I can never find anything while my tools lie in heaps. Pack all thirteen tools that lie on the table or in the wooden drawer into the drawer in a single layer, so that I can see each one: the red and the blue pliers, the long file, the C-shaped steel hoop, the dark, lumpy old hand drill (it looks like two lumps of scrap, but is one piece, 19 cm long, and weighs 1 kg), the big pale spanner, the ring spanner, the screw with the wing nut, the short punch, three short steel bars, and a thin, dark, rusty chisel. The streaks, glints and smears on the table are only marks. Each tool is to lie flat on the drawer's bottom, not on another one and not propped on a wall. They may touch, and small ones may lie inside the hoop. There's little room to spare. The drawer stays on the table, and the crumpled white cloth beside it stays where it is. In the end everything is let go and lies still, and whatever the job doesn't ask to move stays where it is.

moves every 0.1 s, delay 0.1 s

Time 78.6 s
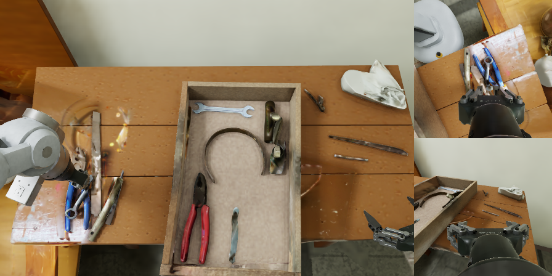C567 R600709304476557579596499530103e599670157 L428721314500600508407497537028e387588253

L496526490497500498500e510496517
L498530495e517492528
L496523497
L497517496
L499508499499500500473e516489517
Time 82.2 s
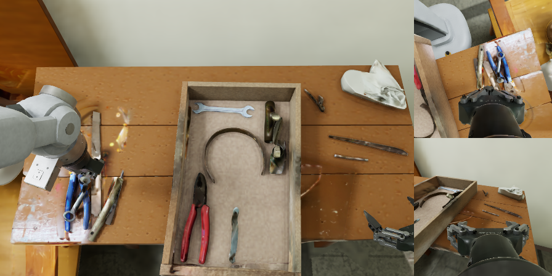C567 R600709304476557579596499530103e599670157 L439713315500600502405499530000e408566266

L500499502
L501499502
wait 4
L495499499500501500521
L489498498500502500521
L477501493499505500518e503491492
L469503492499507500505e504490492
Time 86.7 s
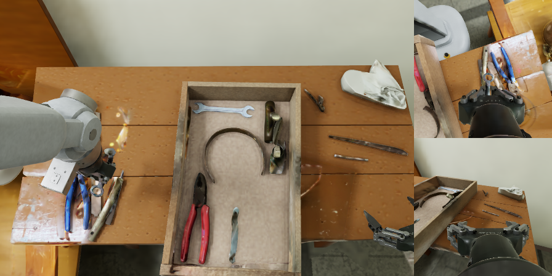C567 R600709304476557579596499530103e599670157 L444712313495600501405495531014e427557272

L559500529501495505490
L560499529501495505490e539516527
L561500529500495505490e530522526
L562500529500495504490
L558499529501496504490
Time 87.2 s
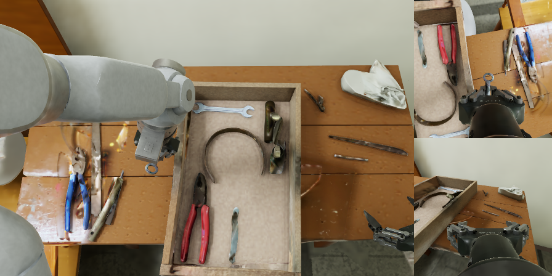C567 R600709304476557579596499530103e599670157 L476713328485599499403485519014e452564289

L551498528501496504490e525526519
L535499521501497502490e503526518
L526500513501498500490
L510499506
L505500503e495506504
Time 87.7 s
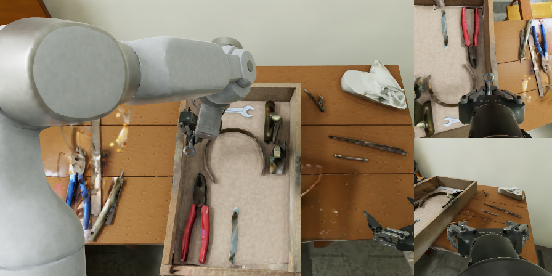C567 R600709304476557579596499530103e599670157 L494712338480598499403480514014e463573297

Le491505503
hold
hold
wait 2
L500499500499499498490
L500499500499499496490
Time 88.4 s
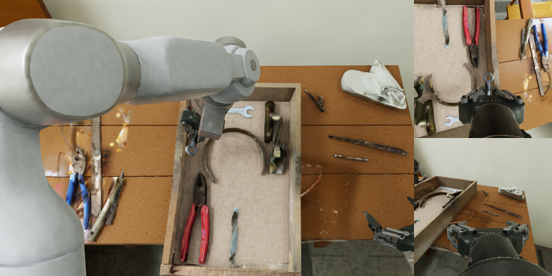C567 R600709304476557579596499530103e599670157 L495712338480598499403480514014e461575298

L500507500499499495490e468517509
L501515498498500494490e463527513
L501532495498500496490
L502541497
L502543496e492542516
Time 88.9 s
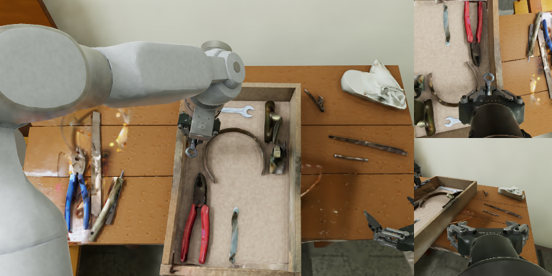C567 R600709304476557579596499530103e599670157 L495721339487599499402487513014e451584301

L499540499e487545514
L501529499
L501518499
L502507501500499499514e492515502
L501503499500500500507e489514502
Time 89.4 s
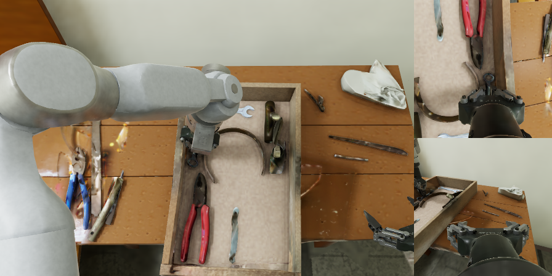C567 R600709304476557579596499530103e599670157 L495735338487599498402487513014e449598306

L500500500500499500505
hold
hold
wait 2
L500490499
L500479499
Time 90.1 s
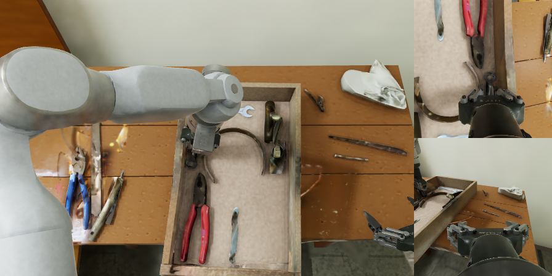C567 R600709304476557579596499530103e599670157 L495735338487599498402487513021e446600306

L501458501
L501444500e481474489
L495451501e475480488
L490467498500500498500
L469485494501498497534
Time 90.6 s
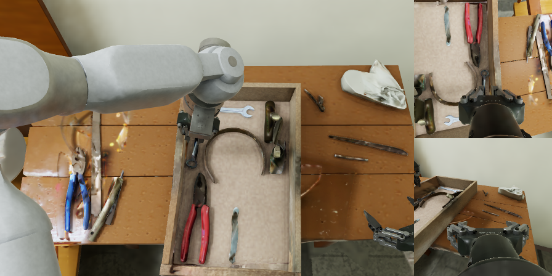C567 R600709304476557579596499530103e599670157 L494716339487599499402487512021e440591302

L452494494502496495534
L435501490502493495525
L431501488503493494508
L429500488503493494500
L430501486502494494500
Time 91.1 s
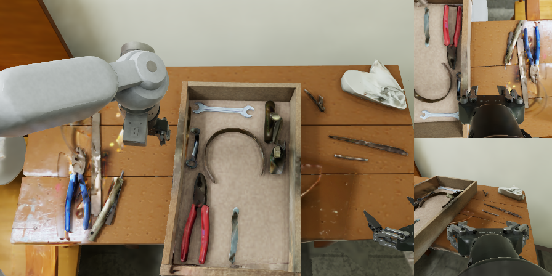C567 R600709304476557579596499530103e599670157 L465713336496600503400496501054e409591284

L430501488503494494500
L430502489504493494500
L434515490504493494500
L439528491503493494500
L455530492502495496500e484519469
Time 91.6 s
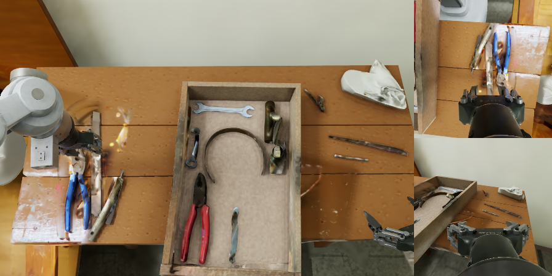C567 R600709304476557579596499530103e599670157 L430716330505599511401506490054e383601254

L471526495501496498500e494507486
L488512499
L494504499
hold
hold
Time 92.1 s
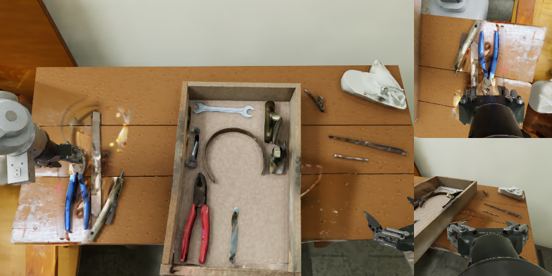C567 R600709304476557579596499530103e599670157 L420725328508599512401509486054e380607246

L500500496500501501500
L500500492500500502500
L502501483500500505500
L504501478499500506500e499495496
L506509480499501504500e502492503
L503516487500501503500
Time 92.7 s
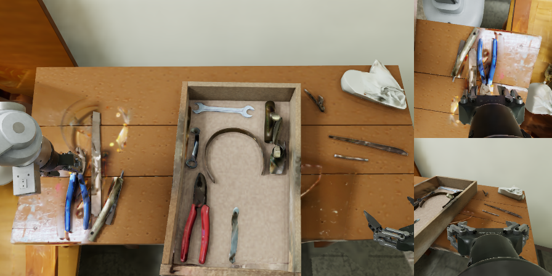C567 R600709304476557579596499530103e599670157 L420726321501599512401503485054e379607245

L502524493
L502527496
L499521499
L498514500e507495515
L499505501500500501460e506493511
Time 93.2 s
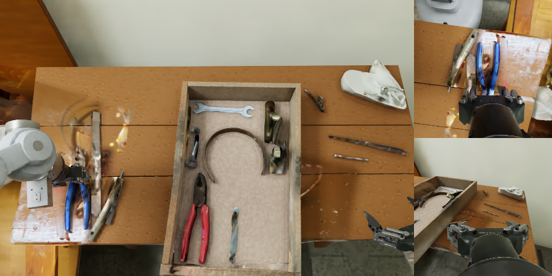C567 R600709304476557579596499530103e599670157 L421736319500599512401502485054e381605250

L498501500499500501460
L500500500499500500460
L500500500500501500460
L500500500500500500460
L500500500500500500460
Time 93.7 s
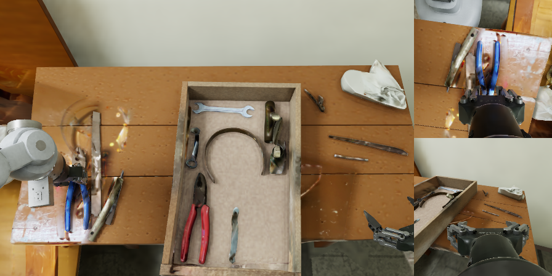C567 R600709304476557579596499530103e599670157 L421737319499599511401501485042e382604253

L500490500
L500480500
L505460501
L508446500
L527448498e500482488
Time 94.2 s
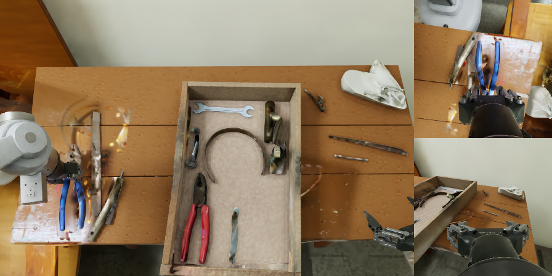C567 R600709304476557579596499530103e599670157 L421726318499599510401500485042e381602248

L541457494501502500490e509472505
L557476487500504500490
L565490487501504500490
L571499483500504500490
L571500483500504500490
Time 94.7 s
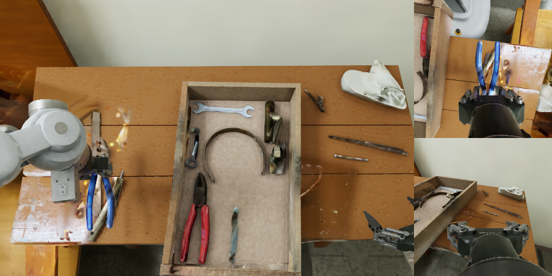C567 R600709304476557579596499530103e599670157 L445712315499599511401501486042e388590256

L570500483500504500490
L570499483500504500490
L570499484500504500490
L570499485500504500490
L570499485500504500490
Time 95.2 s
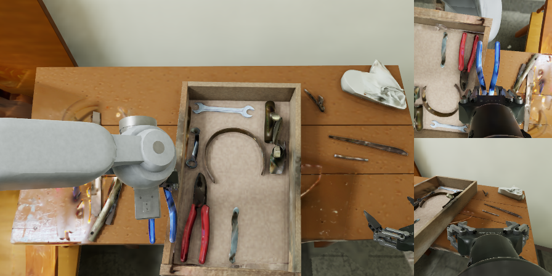C567 R600709304476557579596499530103e599670157 L481712308500599511400501491042e411583282

L570499487501503500490
L570499487501503500490e562511533
L571499487e561516528
L567499488500502499490
L563499490
